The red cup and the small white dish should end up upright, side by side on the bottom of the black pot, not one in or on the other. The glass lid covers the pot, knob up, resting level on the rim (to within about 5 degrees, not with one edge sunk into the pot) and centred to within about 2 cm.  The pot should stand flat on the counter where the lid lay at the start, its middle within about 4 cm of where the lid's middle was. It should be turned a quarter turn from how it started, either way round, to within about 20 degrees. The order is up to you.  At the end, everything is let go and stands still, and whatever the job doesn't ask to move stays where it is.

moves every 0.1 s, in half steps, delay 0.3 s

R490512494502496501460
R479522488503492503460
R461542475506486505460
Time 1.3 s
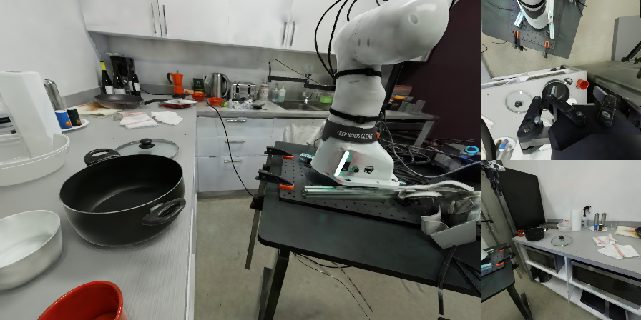C527 R496473339505598483503483402084e611409372

R446558468509480505468
R437568466510476506477
R432572466512474507486
R430572465512472507495
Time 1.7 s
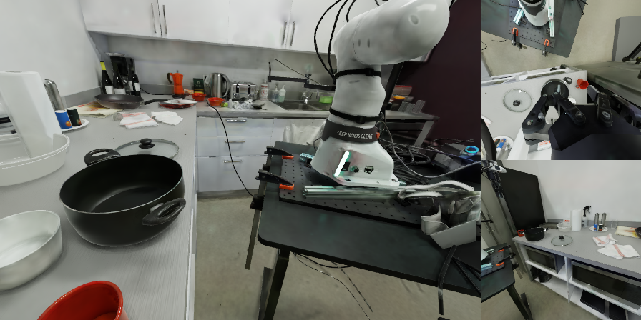C527 R494476337504599484506484402059e608408371

R430570465512472507500
R442552473510478506500
R441550471510478506500
R435548469509476508500
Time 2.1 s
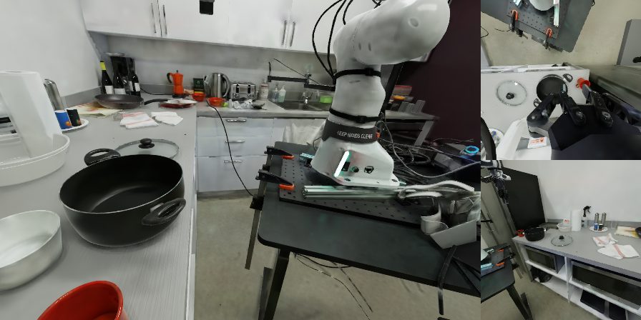C527 R485486331503599489517489402040e598404370

R429554464509472508500
R440544468508476506500
R437548466509476505500
R433550465509476505500
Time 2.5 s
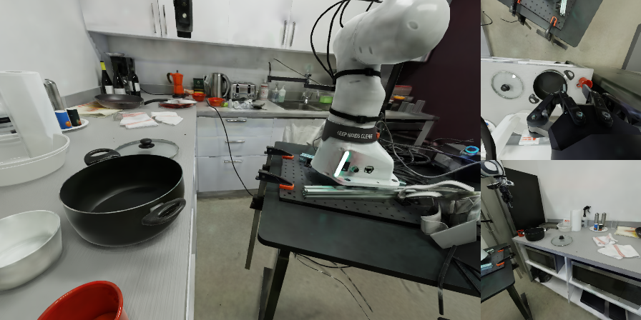C527 R478495327501600494527494404040e588402368

R427556460509474508500
R437548466508478506500
R437550466508478506500
R433552465508478506500
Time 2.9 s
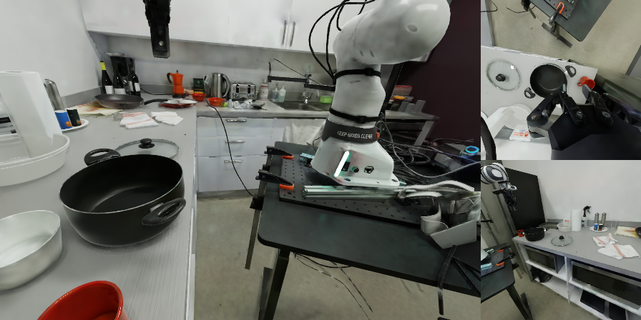C527 R470503323498600499537499407040e577401367

R427556460509476508500
R439548464506480505500
R436552462506480505500
R431554461508480506500
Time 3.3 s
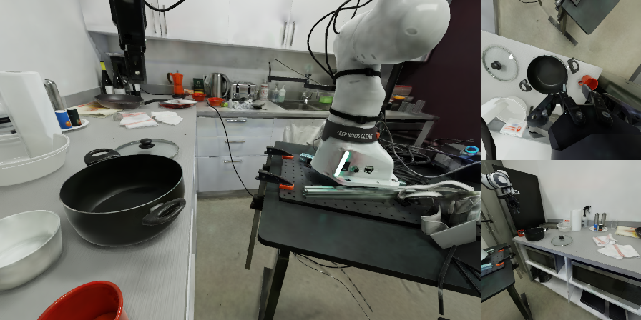C527 R463511318495600503547505412040e565402365

R427558457509478508500
R438548461506484505500
R437552457506484505500
R432554456506484508500
